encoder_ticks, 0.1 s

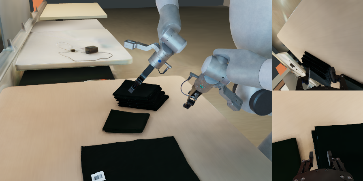R joints 84 32 -121 -108 136 -35 -75, 436 -169 92, 53 -30 -79, -49 -87 0, 35. L joints -39 48 79 -116 81 -35 -15, 251 -27 88, 3 -73 -68, 53 59 -61, 50. Camera 635 941 545, -17 -91 -38, -98 19 0
3003,2416,673,818,3598,1646,1190,35,1601,2597,2952,726,2975,1654,1882,50

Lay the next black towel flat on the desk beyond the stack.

2979,2399,668,848,3594,1641,1204,35,1601,2597,2952,726,2975,1654,1882,50
